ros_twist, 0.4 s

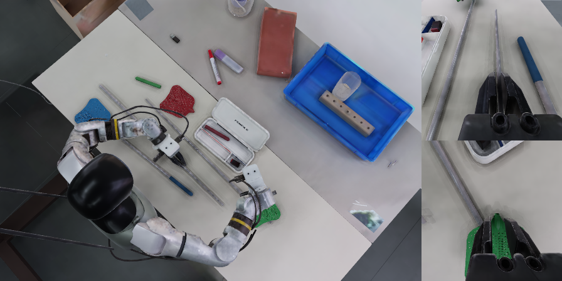R 299 -261 34, 14 16 -98, 87 -49 4, 17. L 218 -24 17, -6 -87 -50, -100 6 1, 6. Camera 65 -269 1431, 19 16 -97, 65 -76 1

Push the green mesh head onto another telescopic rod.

right_twist: {linear: {x: -0.103, y: -0.014, z: 0.006}, angular: {x: 0.01, y: 0.05, z: 0.47}}
right_gripper: {position: 0.002}
left_twist: {linear: {x: 0.001, y: -0.002, z: 0.001}, angular: {x: 0.00, y: 0.01, z: -0.01}}
left_gripper: {position: 0.001}
